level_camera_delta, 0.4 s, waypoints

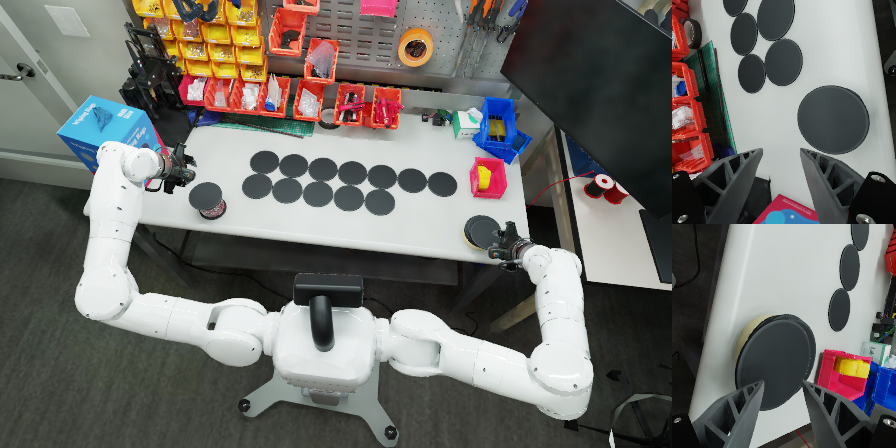R 529 1090 544, -10 76 65, -13 -65 75, 32. L -427 980 711, 19 85 50, -31 53 -79, 31. Camera 1202, 2 88 48, 100 -2 0

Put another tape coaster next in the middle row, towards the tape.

R504536479508501502501 L500500500500500500501
